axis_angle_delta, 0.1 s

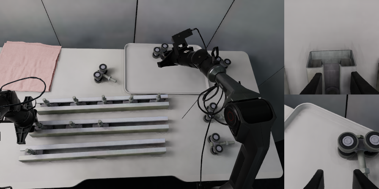R 549 -159 113, 60 38 -71, 51 -86 -3, 29. L 264 348 54, 0 0 -100, 100 2 0, 30. Camera 28 22 843, 42 -9 -90, -3 -100 9

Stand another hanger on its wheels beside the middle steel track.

right position: 0.8 -1.4 -0.8; rotation: 0.51 -0.86 -0.01 0.6; gripper: 3.1
left position: -0.5 -0.1 -1.1; rotation: -0.29 0.95 0.09 1.6; gripper: 3.0
